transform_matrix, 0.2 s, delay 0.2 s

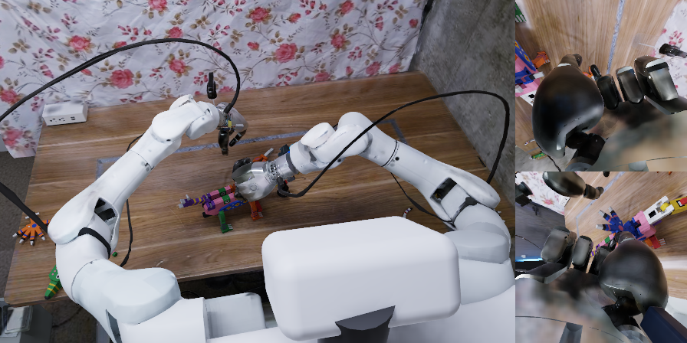R 484 51 176, 65 9 -75, 27 -96 12, 3, tips 6 -165 232, 6 -175 234, 9 -149 145, 31 -152 139, 49 -153 126. L 628 82 162, 4 21 -98, 87 -49 -7, 22, tips -31 156 224, -31 187 222, -17 158 128, 3 162 122, 21 171 111. Camera -174 120 1060, 61 -9 -78, -15 -99 0
right matrix: 0.710 0.267 0.651 0.484 0.278 -0.956 0.089 0.051 0.647 0.118 -0.754 0.176; gripper: 0.003; thumb: 0.006 -0.165 0.232; index: 0.006 -0.175 0.234; middle: 0.009 -0.149 0.145; ring: 0.031 -0.152 0.139; little: 0.049 -0.153 0.126
left matrix: 0.498 0.866 0.038 0.628 0.844 -0.495 0.208 0.082 0.199 -0.072 -0.977 0.162; gripper: 0.022; thumb: -0.031 0.156 0.224; index: -0.031 0.187 0.222; middle: -0.017 0.158 0.128; ring: 0.003 0.162 0.122; little: 0.021 0.171 0.111

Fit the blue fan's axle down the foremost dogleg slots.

right matrix: 0.704 0.266 0.658 0.482 0.307 -0.950 0.055 0.053 0.640 0.163 -0.751 0.173; gripper: 0.000; thumb: 0.005 -0.164 0.233
left matrix: 0.498 0.866 0.037 0.628 0.844 -0.494 0.208 0.082 0.199 -0.072 -0.977 0.162
